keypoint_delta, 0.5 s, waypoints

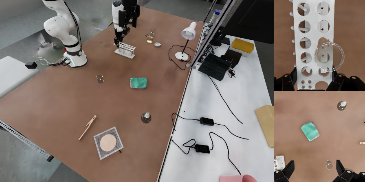R -15 292 590, 2 100 0, -49 1 -87, 89. L -128 672 1051, 0 100 0, -42 0 -91, 70. Camera 760, 6 81 58, 100 -7 0

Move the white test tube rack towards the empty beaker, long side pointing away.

L499500499495500484510500517
